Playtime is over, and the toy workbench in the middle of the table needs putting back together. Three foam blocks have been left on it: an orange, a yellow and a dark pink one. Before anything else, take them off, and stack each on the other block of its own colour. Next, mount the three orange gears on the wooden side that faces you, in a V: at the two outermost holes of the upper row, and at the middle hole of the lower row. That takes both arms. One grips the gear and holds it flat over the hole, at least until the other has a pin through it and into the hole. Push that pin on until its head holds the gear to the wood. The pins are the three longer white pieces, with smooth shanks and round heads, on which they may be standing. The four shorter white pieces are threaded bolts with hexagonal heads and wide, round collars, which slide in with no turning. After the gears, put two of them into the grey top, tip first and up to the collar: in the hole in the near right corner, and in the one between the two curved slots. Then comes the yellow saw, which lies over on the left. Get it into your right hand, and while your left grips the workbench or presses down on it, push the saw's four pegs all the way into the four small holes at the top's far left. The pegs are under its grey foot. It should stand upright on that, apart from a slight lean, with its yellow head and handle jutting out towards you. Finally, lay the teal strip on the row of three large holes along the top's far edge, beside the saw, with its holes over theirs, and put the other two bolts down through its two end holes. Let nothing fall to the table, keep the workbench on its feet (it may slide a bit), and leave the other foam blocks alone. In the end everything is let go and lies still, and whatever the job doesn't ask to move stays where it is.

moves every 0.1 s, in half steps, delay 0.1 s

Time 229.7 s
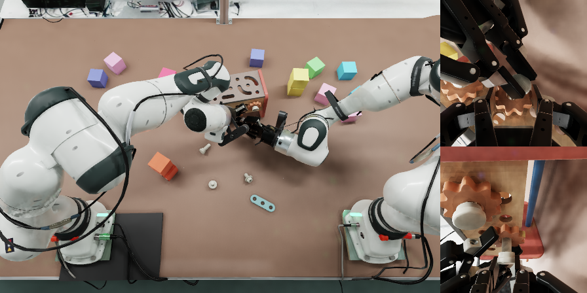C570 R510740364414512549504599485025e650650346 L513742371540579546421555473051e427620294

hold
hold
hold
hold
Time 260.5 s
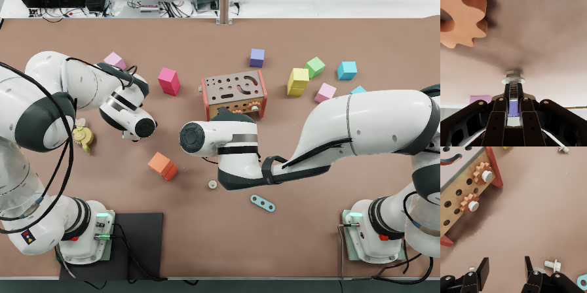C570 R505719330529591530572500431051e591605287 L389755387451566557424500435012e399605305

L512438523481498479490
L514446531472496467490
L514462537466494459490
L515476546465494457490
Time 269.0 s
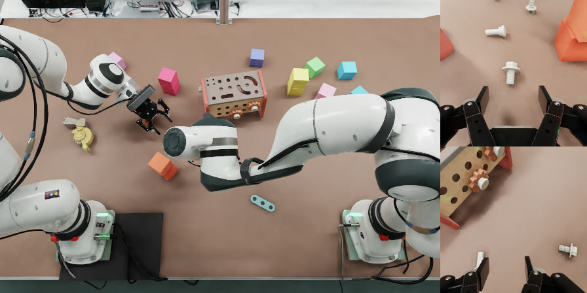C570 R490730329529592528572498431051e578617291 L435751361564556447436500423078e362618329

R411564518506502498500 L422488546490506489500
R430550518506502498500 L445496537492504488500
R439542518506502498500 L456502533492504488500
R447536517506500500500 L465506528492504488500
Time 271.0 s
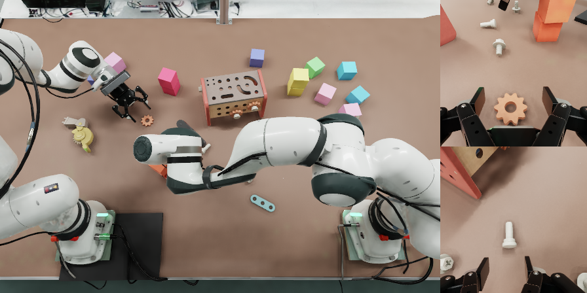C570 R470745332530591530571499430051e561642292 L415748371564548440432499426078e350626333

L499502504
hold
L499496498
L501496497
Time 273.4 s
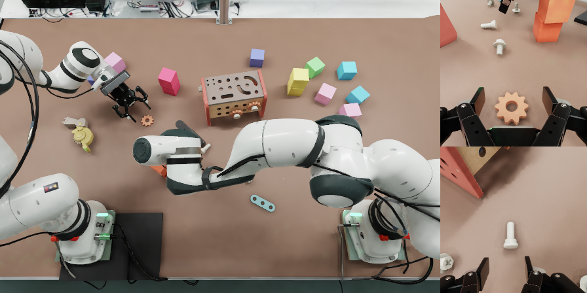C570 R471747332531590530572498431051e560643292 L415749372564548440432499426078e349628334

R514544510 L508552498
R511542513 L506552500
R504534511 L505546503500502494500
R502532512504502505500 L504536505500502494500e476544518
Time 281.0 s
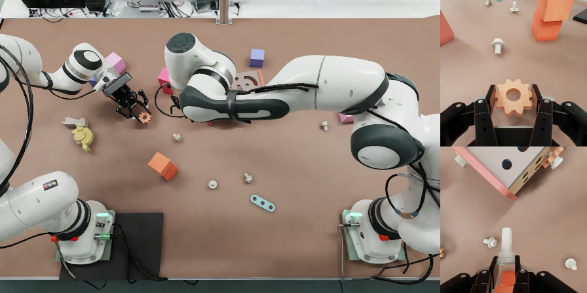C570 R468710352494600493582502442025e580623307 L416751371564547439431500428051e345631335

R515412493480480536490 L499500504
R514408491479478540490
R515428487485482532490
R519428487486480534490
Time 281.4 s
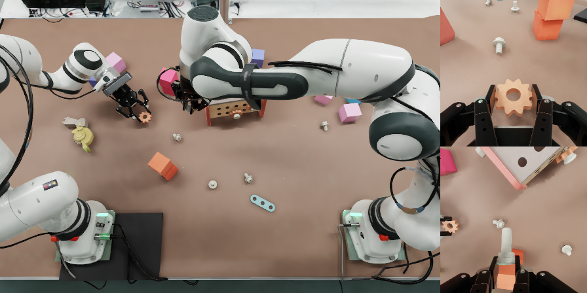C570 R467698354479596482586510450025e587618309 L416751372564547439431500428051e344631335

R519426481485478538490
R518426477485474545490
R524428477486474547490
R530442476488474548490
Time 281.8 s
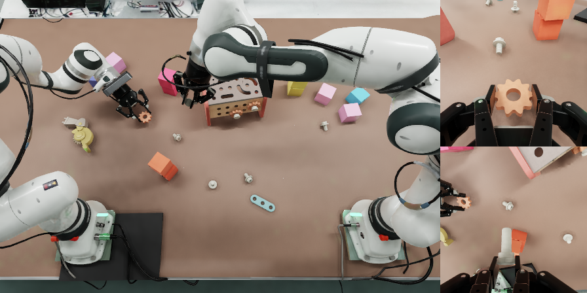C570 R468687353462588470589525461025e596613311 L416751372564547439431500428051e344631335

R530454469488474548490e575458497
R529474465490476547490e570464496 L512478484508506510490
R527486462491480545490 L524456469515512520490
R525496467495486535490 L524450465518512524490
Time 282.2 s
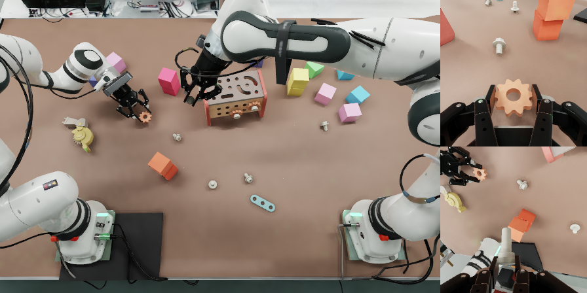C570 R470682350450576459586541470025e602610312 L417750371563547438430500428051e345630334

R526508462495490535490 L533444452523516531490
R526514458494490540490 L534444443529518537490
R526512462496494533490 L525458448526516534490
R531526460496496533490 L533464445528516535490
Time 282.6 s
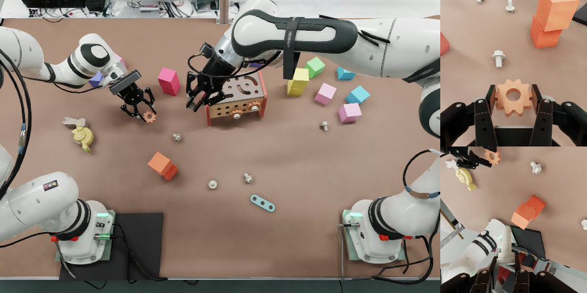C570 R471683346440563450579556475025e607609314 L424742367553558438425498434051e352620329

R533534458495498537490 L539468445529516537490
R531532458496498533490 L534476455525514532490
R536546455494502533490 L542480455527514531490
R535552451493504536490 L549482457529514531490
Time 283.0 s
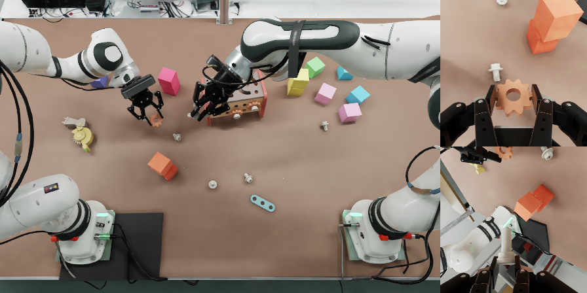C570 R475688340433550445570568476025e611608315 L432737360538572442421493440051e362609320

R529550453492506534490 L545486462528512527490
R530558450490508535490 L551488462530512526490
R529560448490512535490 L554488466532514527490
R529558446490514535490 L555490468531514526490
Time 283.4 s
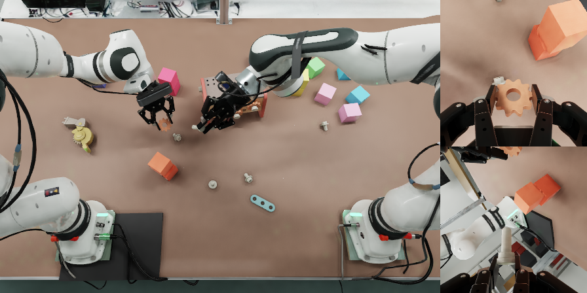C570 R479697331425533443555579472025e616610319 L443735353523583449417489445051e371603313

R534560443490518535490 L564490471533514525490
R535558440490520533490 L569490473535514522490
R534552443491522530490 L567492478534512521490
R536546442490526528490e555550558 L570494483537512517490
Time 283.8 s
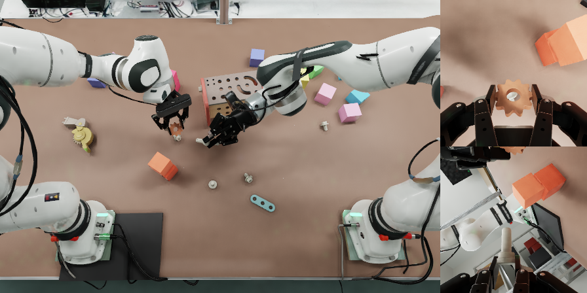C570 R483707322417516447539585464025e620615326 L455734348509591460414487450051e379601308

R536542442492530528490e557558559 L574494489540512514490
R534532449493530525490 L568494495537510511490
R537528452495536525490 L574490501540512506490
R536524457495542525490 L579488510545514502490
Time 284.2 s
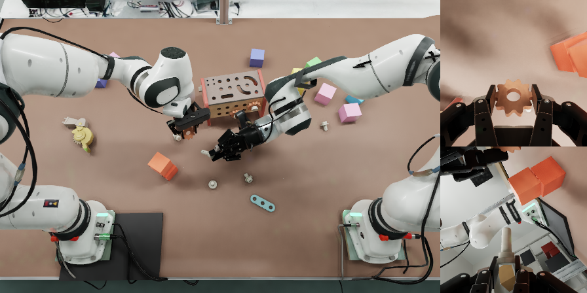C570 R487714315409502459521588458025e625623334 L467735345500597477412489454051e385601305

R531512467495532518490 L557488515536510501490
R534506474497536518490 L556486524537510496490
R532502489499542515490 L553486535541510491490
R535502503504552513490 L550482551548512485490
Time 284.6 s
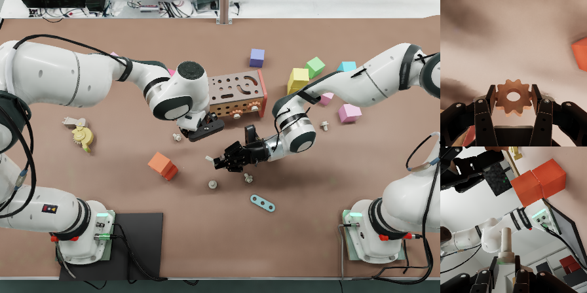C570 R489717311403492476504589454025e629632340 L477734346501600496409499458051e389601304

R539504510505554509490 L546480550548512480490
R540506527508556504490 L532476553550512478490
R541506541508556499490 L518472555549512476490
R541506556510554497490 L505466559546510474490
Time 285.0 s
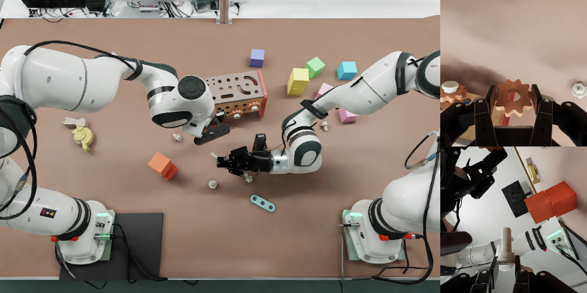C570 R492719315401487502487590459025e631638343 L486733354513597519407518467051e391601303

R541506556508550493490 L496462554540510474490
R536504547508540491490 L493464544531506479490
R535504537506532492490 L500472532520504485490
R533502529506526492490 L509482522514502491490
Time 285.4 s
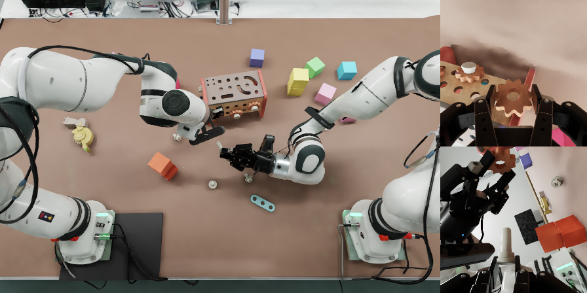C570 R495720324403488522481592466025e633641344 L486732361524591533409533475051e391600302

R531502524504522492490 L516486518511502494490
R529500518501518491490 L521490519509500495490
R527500512501516491490 L523492520506500494490
R526498508502514493490 L523498520504500494490
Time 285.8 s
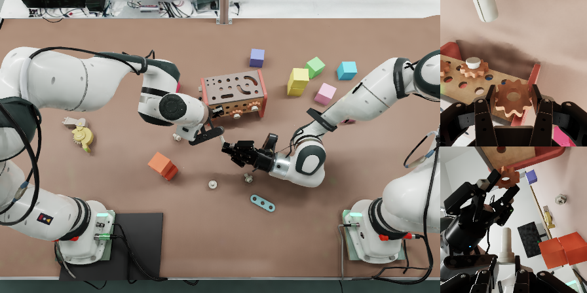C570 R497722330406489531480593470025e634642345 L488731363526589537410536477051e392601302

R525498507502514493490 L523502520
R527498506502514493490 L525506519
R526500502500512494490 L523504518503502497490
R524498496498508494490 L518502515
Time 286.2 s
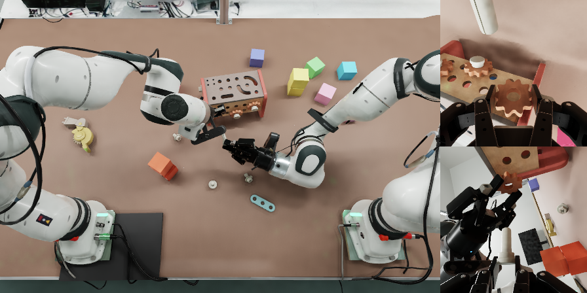C570 R497722332407489535479594473025e634642345 L489731364527588538410537478051e393602303

R523498493498506494490 L513500513
R520496491498506494490 L510496511
R520496489498504494490 L509494510
R519496487498504494490 L508494510
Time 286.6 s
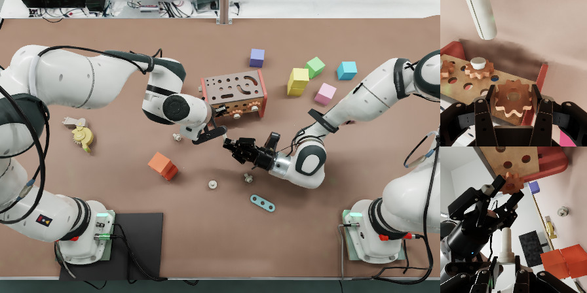C570 R498722333408490537479594473025e635642345 L490732365527588538410537479051e394602304

R517492488 L507496508
R512492492 L506498504
R505492496
R500496500
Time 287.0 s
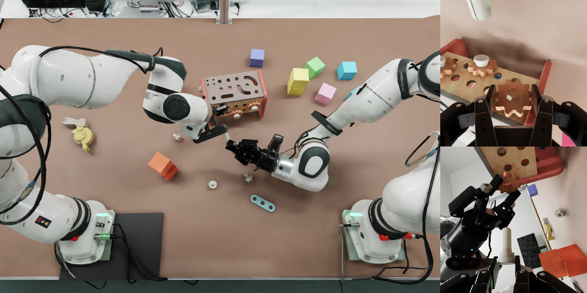C570 R500722331408492538480594472025e637642345 L491731366528588539410538479051e394602304

R496498499
R494500500
R496502499
R496504499
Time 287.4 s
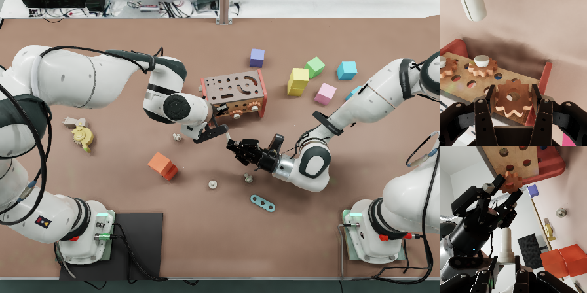C570 R501721331408492539480594472025e638642345 L491732366528588539410538479051e394603304

R496504499
R496504499
R496504499
R496502499
R496502501
R496502501
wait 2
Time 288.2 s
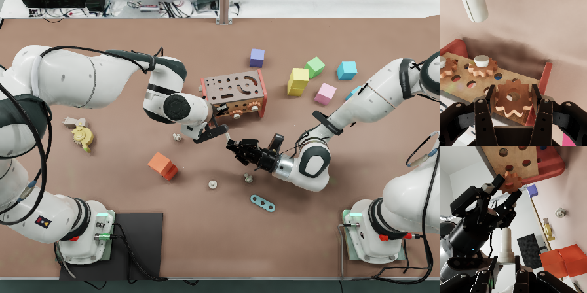C570 R501721332408492539481594472025e638642345 L491732366528588539410538479051e394603304

hold
hold
hold
hold
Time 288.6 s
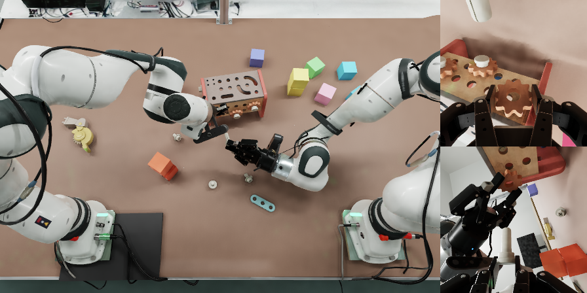C570 R500721331408492538481594473025e637642345 L491732366528588539410538479051e394603304

hold
R491510524501508497490 L504504507
R479520547504516492490 L511508513
R468526563506524492490 L516514518
R462524565508524491490e475550519 L518518522
R467520548506520494490e488560521 L514518518
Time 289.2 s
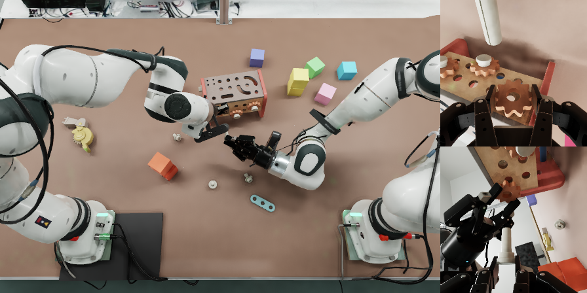C570 R498724338411495544483595475025e634642345 L493732367529587539410539479051e395603305

R474522542505518496490 L511514513
R481524540501518497490 L506510506
R485526538499518498490 L503504503
R488526533499518498490e519588525
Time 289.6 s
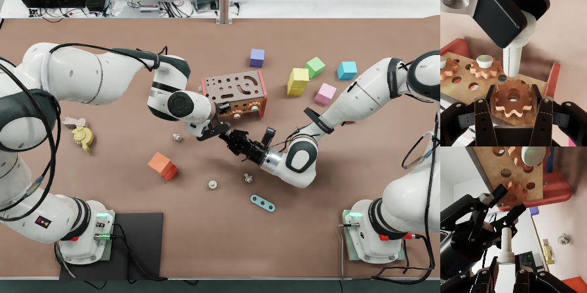C570 R493726345414496551484597480025e631645346 L494734368529588538410539479051e396605308

R489522525500514500490e524588524
R492520521498512501490
R494516521498510501490
R497512522498508501490
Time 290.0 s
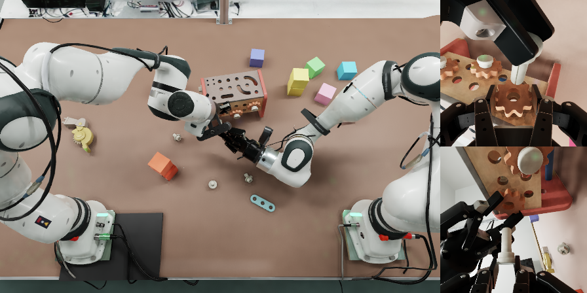C570 R492728348416497554484597481025e631650348 L495734368529588538410539479051e396605308

R499508523498506501490e540570514
R499508523e542572514
R501506516
R504502511499506503490
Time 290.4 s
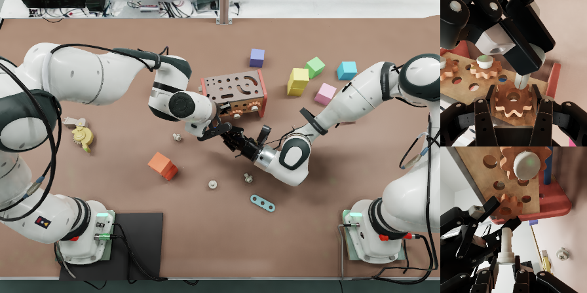C570 R491729351416498555485597481025e632653348 L495734368528588539410538479051e396605308

R504498505499504504490
R504496501
R505494503
R505492503
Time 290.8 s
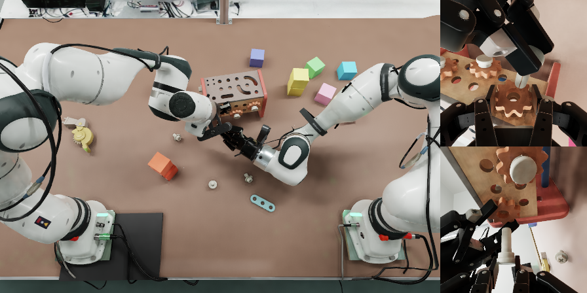C570 R491730351417498555485597482025e634656349 L494734369528588539410538479051e396605308

R505496503
R504502499
R502508493
R499508490
